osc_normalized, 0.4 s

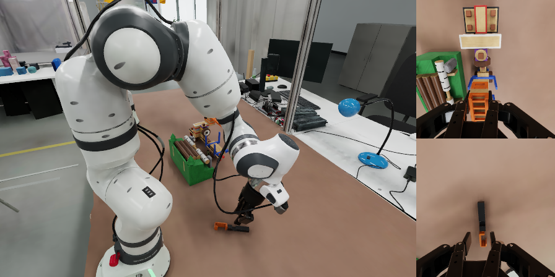R 326 -524 78, -30 14 -94, -45 -90 0, 40. L 419 9 225, 4 -27 -96, 99 13 0, 32. Camera 53 -936 716, 30 79 -53, 93 -36 0

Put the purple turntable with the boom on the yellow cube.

[0.000, 0.000, 0.000, 0.000, 0.000, 0.000, 0.08, -0.020, 0.187, -0.083, -0.004, 0.004, -0.038, 1.00]
